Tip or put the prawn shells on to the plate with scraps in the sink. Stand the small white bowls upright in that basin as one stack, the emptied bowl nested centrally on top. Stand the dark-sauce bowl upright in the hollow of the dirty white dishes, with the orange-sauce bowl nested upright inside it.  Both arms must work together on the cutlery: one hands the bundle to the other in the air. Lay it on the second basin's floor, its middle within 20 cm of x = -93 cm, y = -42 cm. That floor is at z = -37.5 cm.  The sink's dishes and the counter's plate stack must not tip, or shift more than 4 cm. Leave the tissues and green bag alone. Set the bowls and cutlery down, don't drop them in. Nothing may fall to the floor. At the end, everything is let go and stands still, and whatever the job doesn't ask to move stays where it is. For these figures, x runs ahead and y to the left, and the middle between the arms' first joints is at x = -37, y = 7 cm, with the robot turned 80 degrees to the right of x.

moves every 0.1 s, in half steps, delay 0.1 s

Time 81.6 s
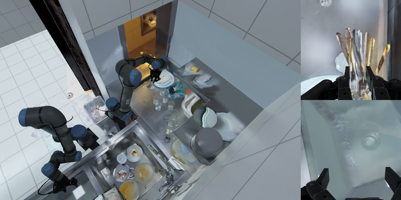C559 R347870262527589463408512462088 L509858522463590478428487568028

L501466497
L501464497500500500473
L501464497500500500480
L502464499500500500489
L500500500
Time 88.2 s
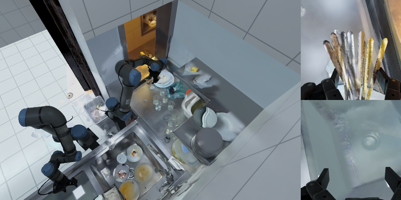C559 R347870262527589463408512462088 L505862524461591485452494587052

L499498498500500500460
L500498500500500500460
L500498500500500500464
L500498500500500500464
L500500500500500500464
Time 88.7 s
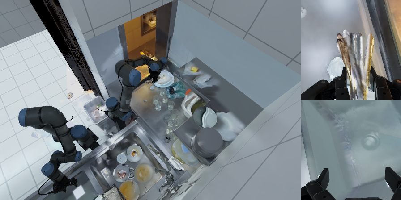C559 R347870262527589463408512462088 L505862524461591485452494587036

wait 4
L500490500
L500482500
L500474500
L502474499
L502470499
L501468497
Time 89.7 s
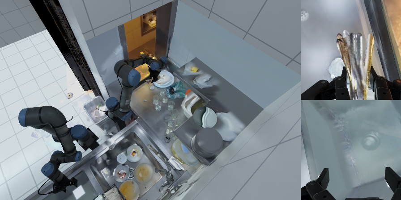C559 R347870262527589463408512462088 L505858524461591485452494587036

L501466497
L501466497
L501466497
L501468497
L501468497
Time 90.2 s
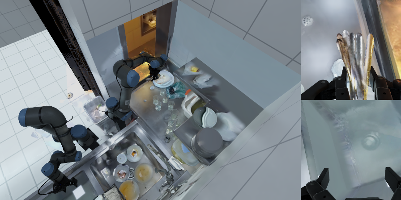C559 R347870262527589463408512462088 L505850523461591485452494587036

L501466497
L501466497
L501466497
L501468497
L500466496
